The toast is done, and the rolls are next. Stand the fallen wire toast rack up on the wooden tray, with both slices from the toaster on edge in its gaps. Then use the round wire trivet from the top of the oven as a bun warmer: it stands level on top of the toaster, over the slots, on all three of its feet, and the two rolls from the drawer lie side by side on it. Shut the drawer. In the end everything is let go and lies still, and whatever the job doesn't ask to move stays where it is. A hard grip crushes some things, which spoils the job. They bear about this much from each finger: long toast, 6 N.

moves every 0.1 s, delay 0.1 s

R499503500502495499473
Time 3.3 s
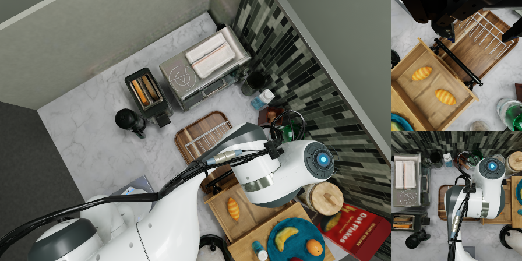C585 R550683236491599493477491403085e447589190

R498507501505489498473
R494514501511478495475
R491519501515470494484
R489523500517466493493
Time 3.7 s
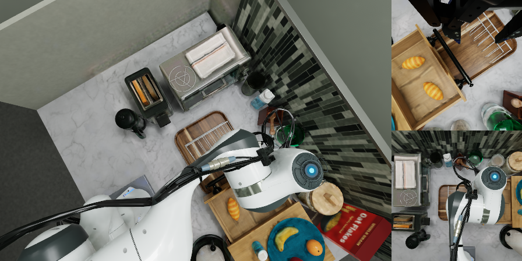C585 R549687237496600501502501400061e444588187

R491524502517464493500
R492522503516467493500
R494514502510480496500
R494512503510480496500
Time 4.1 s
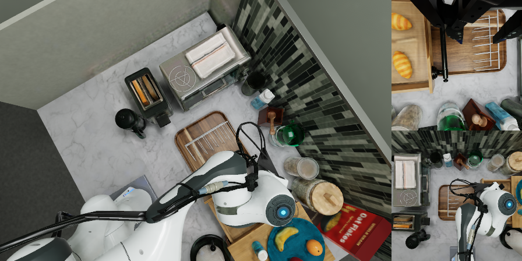C585 R545696237500597523548520415057e437586182

R496507504508483496500
R496514501511481496500
R496510500507484497500
R495513504510480497500
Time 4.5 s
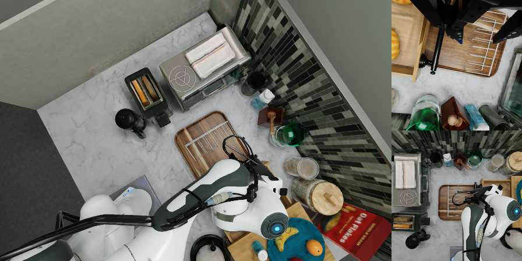C585 R543700238497594534571526434057e437586181

R497509502507483496500
R495514503512478496500
R493517502513471494500
R495513503512479497500
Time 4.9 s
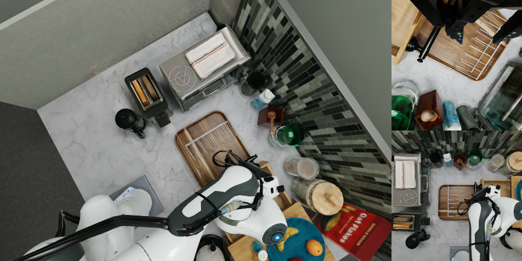C585 R540705240490589544589528464057e442587183

R498515501511478496500
R491515505514467493500
R490526505516467495500
R493531505515470495500
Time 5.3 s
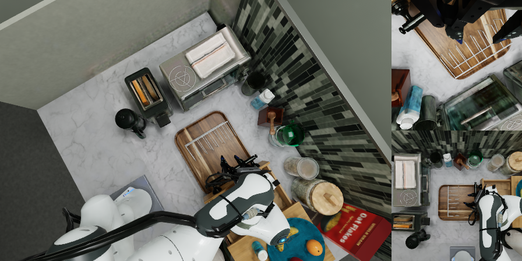C585 R536713241476581554597523509057e452590186

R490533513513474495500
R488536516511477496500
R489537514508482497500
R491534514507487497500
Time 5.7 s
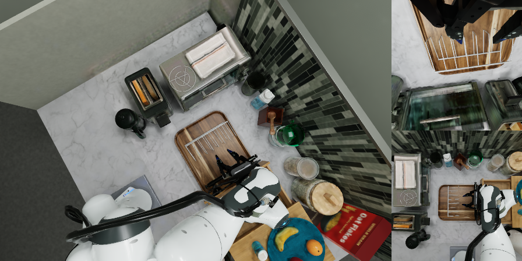C585 R531728245460573555587512548057e467598192

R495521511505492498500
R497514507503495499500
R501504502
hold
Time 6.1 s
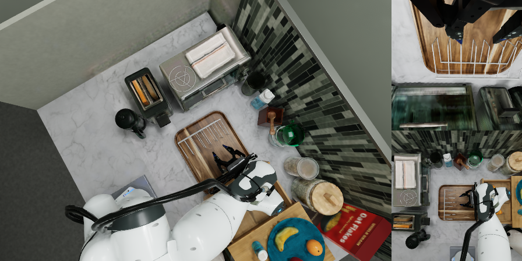C585 R528737249455571554581507558057e474604195

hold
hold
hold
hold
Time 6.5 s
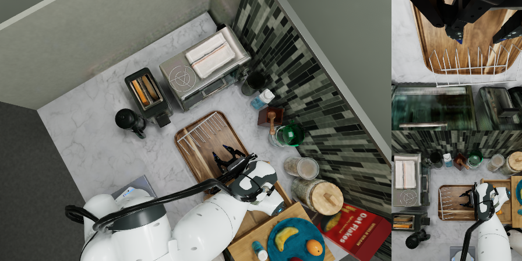C585 R528737249455571554581507558057e474604195

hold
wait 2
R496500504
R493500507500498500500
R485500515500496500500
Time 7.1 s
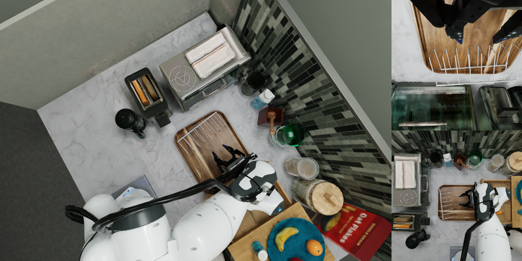C585 R527737250454571554580507559057e474604196

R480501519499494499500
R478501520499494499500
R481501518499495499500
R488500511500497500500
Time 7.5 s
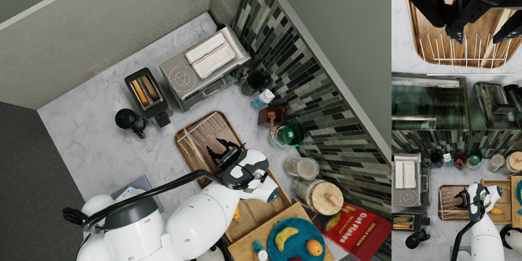C585 R519737258450571550575506566057e472603198

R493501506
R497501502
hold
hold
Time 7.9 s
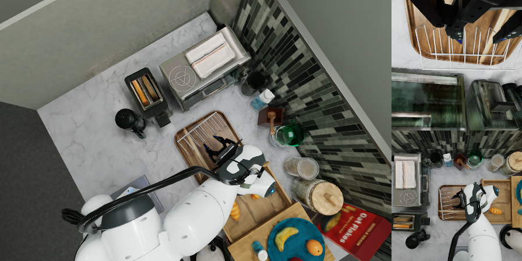C585 R516737260449571548573506568057e471602199

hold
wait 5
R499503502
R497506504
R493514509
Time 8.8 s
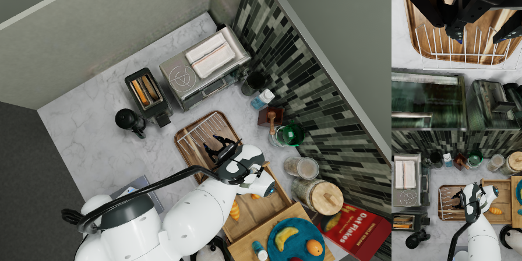C585 R516737261450571549574507567057e471603199

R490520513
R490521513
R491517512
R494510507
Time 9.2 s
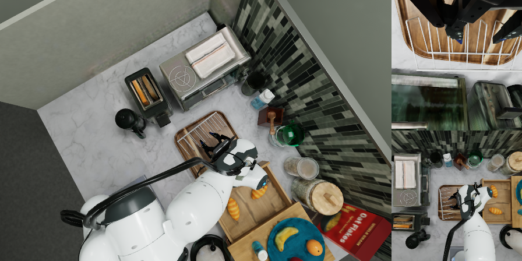C585 R512745266449571548574507567057e472605202

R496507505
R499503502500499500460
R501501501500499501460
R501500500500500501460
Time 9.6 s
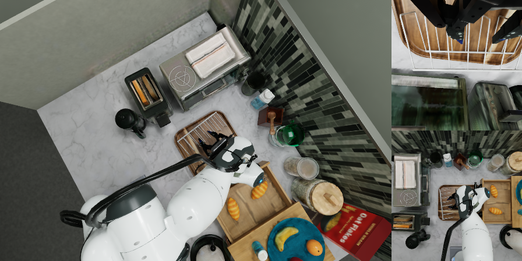C585 R510747267449571548574507567051e473605203

R501501500500500500460
R500501499500500500463
R500501500500500500462
R500501500500500500462
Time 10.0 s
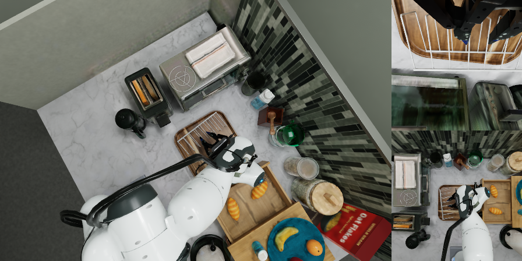C585 R510747267449571548574507567038e473605203

hold
R500495500
R500488499
R503479495493500495490
R505474491486501491490
R506477489478501485490
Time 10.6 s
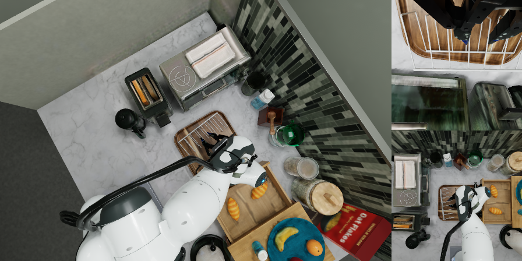C585 R512742266453576544574508566038e469602202

R506484485474502482490
R510490481472502481490
R510490481473502482490
R512494480472503482490
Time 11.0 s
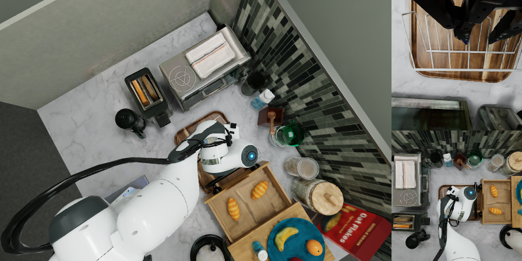C585 R516736260476596512578512561038e453593201

R513497480472503481490
R512502481472502480490
R514505481472503480490
R515508483473503481490
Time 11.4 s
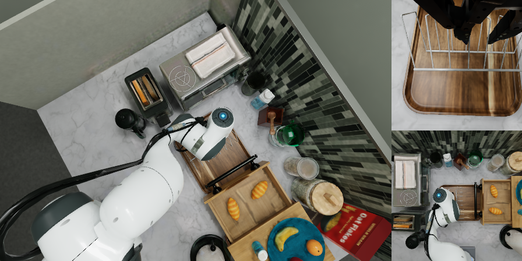C585 R520736251503596472583513554038e449594205

R515508484474502482490
R512509488481502486490
R509512491486502489490
R505512497494501494490
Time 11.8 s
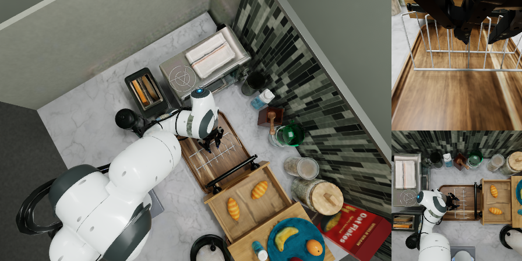C585 R524742246522579443587510548038e451600218

R502511501497500497490
R498507506
R498508506
R498506505
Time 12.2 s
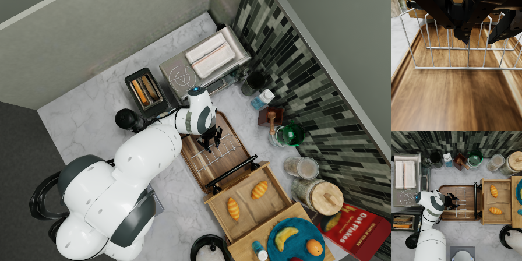C585 R524746246525576440587509548038e452604223

R499504503
R501500501500501500520
R501500501500501500520
R501500501500501500520
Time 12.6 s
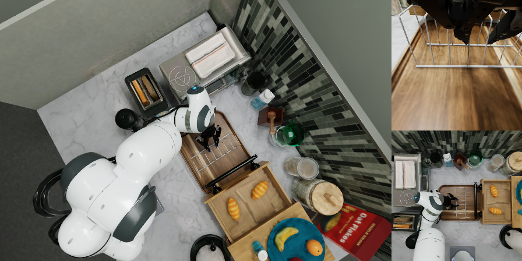C585 R524747247525576440587509548040e453605224

R500500500500501500515
R500499499500501500506
hold
hold
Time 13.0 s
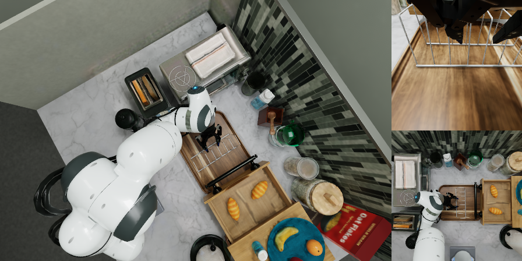C585 R524747248524576440588509547058e453605225

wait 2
R498494504
R497489508
R488476517502500501478
R481467522505500502478
R468457525510500505480
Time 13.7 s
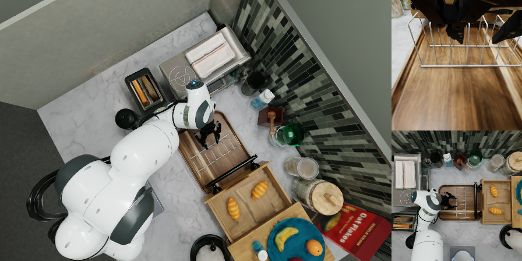C585 R521741253524578442588508547051e450602222

R460455524514500506490
R455455522517500507500
R453456522518500508500
R452456523519501509500
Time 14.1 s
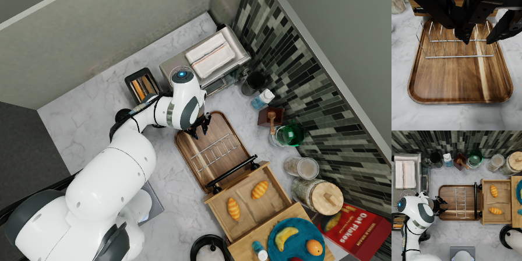C585 R504721264516590460587506548036e440591205

R453456524519501508500
R453459526517500507500
R453464527515500507500
R453473534512500505500
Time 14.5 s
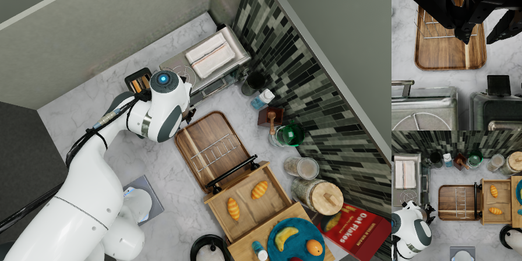C585 R484702276505599485587502549036e430586187

R454479538510500504500
R453489544506500502500
R455494548503501502500
R461500547
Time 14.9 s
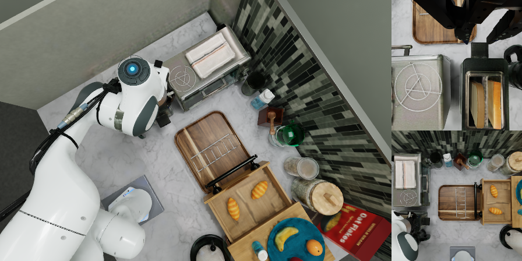C585 R464694293500600498587501549036e426585184

R466502543
R478501528
R487500517
R498500506
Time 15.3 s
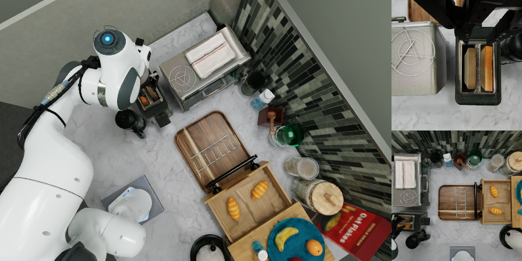C585 R451694308499600498587501549036e428587195

hold
hold
hold
R499503504
R497505508
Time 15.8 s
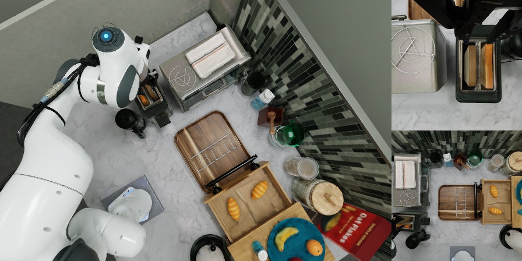C585 R451694310499600498588501548036e428587197

R493510519
R491514526
R491520524
R494522518500501500500
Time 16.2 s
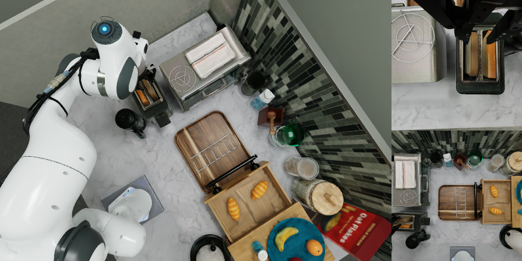C585 R447699317499600498587501548036e430589203

R499520508
R500517504
R500512501
R500508500
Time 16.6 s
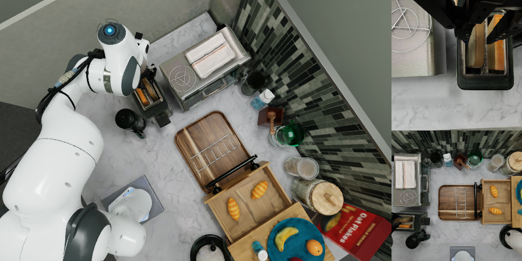C585 R446707320499600498588502548036e431591209

R500503500501500499478
R501501500501500499478
R500500500500500500480
R500500500500500500489
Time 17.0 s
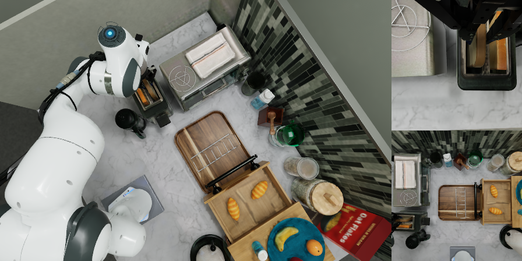C585 R446709320500600499588501548020e431591209

hold
hold
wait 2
R500491500
R500483500
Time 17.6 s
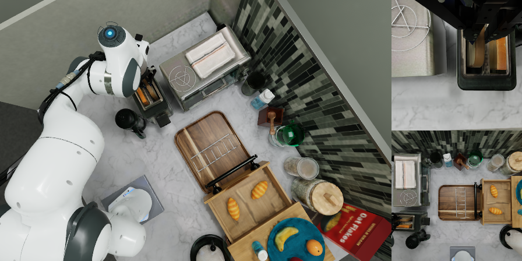C585 R446708321500600499588501548014e431591209

R500461499
R499447498
R499444498
R499452498
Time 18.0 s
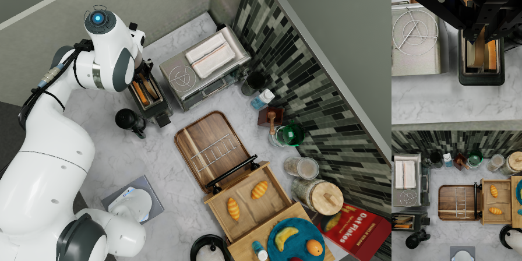C585 R447692321500600499588500548014e430589205

R500471500
R500481500
R499493499
R499497499
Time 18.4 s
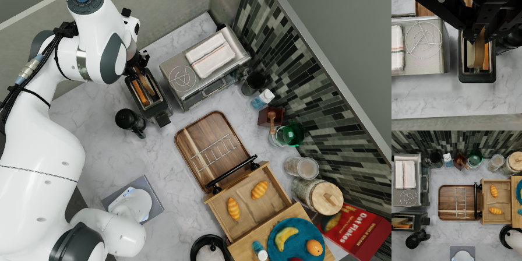C585 R447680321500600499588500548014e429589202

hold
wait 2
R505499492
R510499485
R522500467
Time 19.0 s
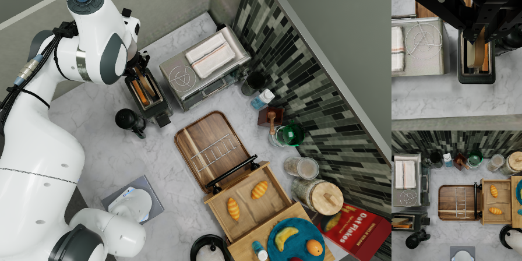C585 R448680319500600498588501548014e429588200

R529500455
R535501446
R535501446
R537503449
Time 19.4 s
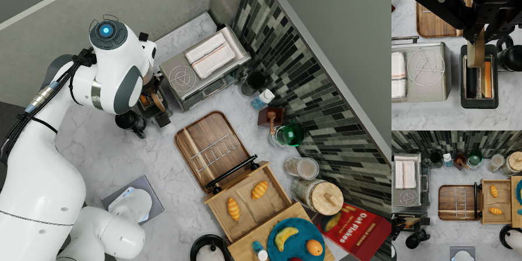C585 R461679299500600498588501548014e426586186

R540505451
R544507456
R546509459
R549512463
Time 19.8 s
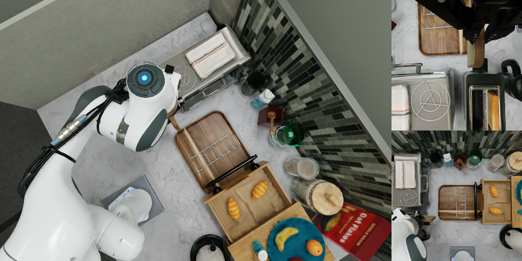C585 R478681279500600498588501547014e423585175

R551514465
R554517470
R556518473
R558520475
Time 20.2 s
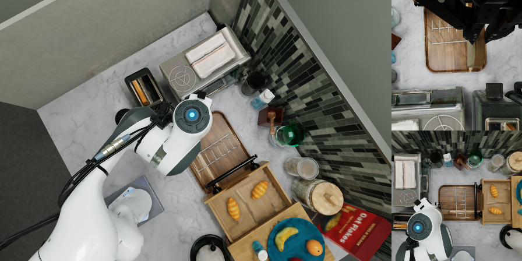C585 R500687264500600499588501547014e426585174

R559518475
R558518475
R557518476
R542521483
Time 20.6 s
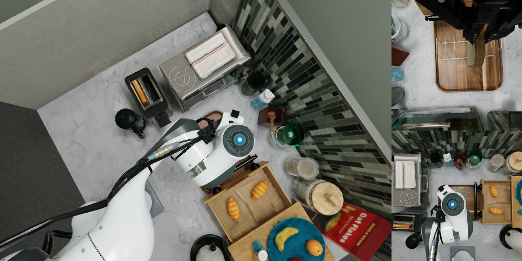C585 R524695252500600499588501548014e434586181

R530524489
R512519497
R505514500
R499505501
